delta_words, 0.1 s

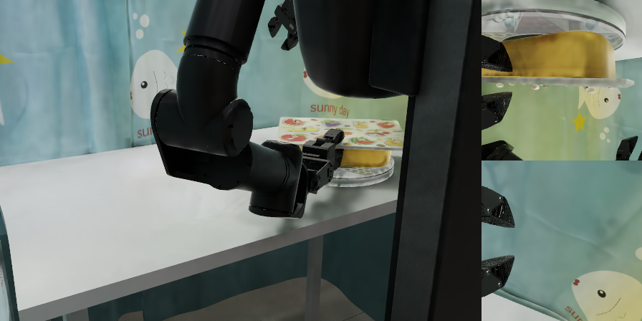R 108 192 1517, -20 57 80, 62 70 -35, 37. L 226 374 1136, 49 0 87, 0 -100 0, 26. Camera 465, 0 34 94, 100 0 0

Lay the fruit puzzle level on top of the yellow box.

R right 0 open 1 L left 11 down 1 near 19 tipaway 0 open 1
